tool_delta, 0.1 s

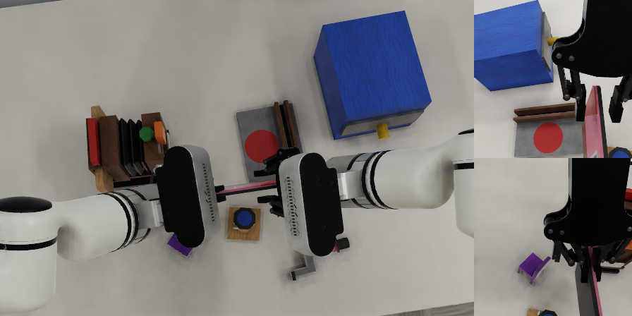R 40 744 162, -53 84 15, -14 -26 96, 28. L -28 755 153, 46 83 30, 15 26 -95, 7. Camera 921, 0 97 26, 100 0 0

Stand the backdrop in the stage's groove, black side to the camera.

R501499507500500500500 L500500500500500500493
